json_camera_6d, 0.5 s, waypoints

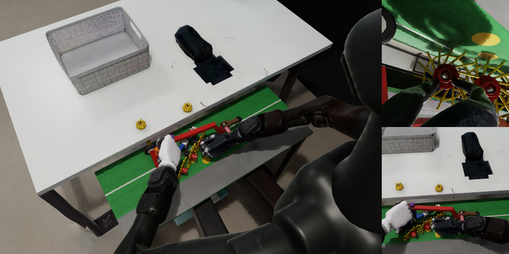R 41 62 1101, -69 -18 70, -46 86 -23, 16, tips 0 92 166, -1 129 182, -14 93 121, -32 100 124, -51 106 119. L -103 95 1023, -55 6 83, 59 -68 44, 12, tips -3 104 161, -4 143 167, 12 111 112, 28 109 113, 48 110 110. Camera 882, 0 -55 -84
{"right": {"position": [0.041, 0.062, 1.101], "rotation": [0.562, 0.476, 0.676, -0.456, 0.861, -0.227], "gripper": 0.016, "thumb": [0.000, 0.092, 0.166], "index": [-0.001, 0.129, 0.182], "middle": [-0.014, 0.093, 0.121], "ring": [-0.032, 0.100, 0.124], "little": [-0.051, 0.106, 0.119]}, "left": {"position": [-0.103, 0.095, 1.023], "rotation": [-0.594, -0.729, -0.339, 0.586, -0.681, 0.439], "gripper": 0.012, "thumb": [-0.003, 0.104, 0.161], "index": [-0.004, 0.143, 0.167], "middle": [0.012, 0.111, 0.112], "ring": [0.028, 0.109, 0.113], "little": [0.048, 0.110, 0.110]}}

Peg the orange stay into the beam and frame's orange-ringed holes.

{"right": {"position": [0.041, 0.062, 1.101], "rotation": [0.562, 0.475, 0.677, -0.455, 0.861, -0.227], "gripper": 0.000, "thumb": [0.000, 0.092, 0.166], "index": [-0.001, 0.130, 0.182], "middle": [-0.014, 0.093, 0.121], "ring": [-0.032, 0.100, 0.124], "little": [-0.051, 0.106, 0.119]}, "left": {"position": [-0.104, 0.098, 1.028], "rotation": [-0.593, -0.733, -0.333, 0.588, -0.677, 0.443], "gripper": 0.000, "thumb": [-0.003, 0.104, 0.161], "index": [-0.004, 0.143, 0.167], "middle": [0.012, 0.111, 0.112], "ring": [0.028, 0.109, 0.113], "little": [0.048, 0.110, 0.110]}}
